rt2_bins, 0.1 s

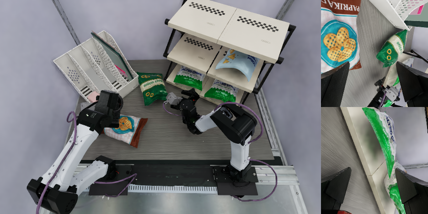R 414 -97 91, 98 8 -20, 21 -48 85, 86. L 256 259 207, 61 22 -76, 79 -11 61, 86. Camera -126 32 914, 49 3 -87, 1 -100 -2

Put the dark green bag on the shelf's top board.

0 127 131 128 143 131 127 0 128 128 128 128 128 128 0
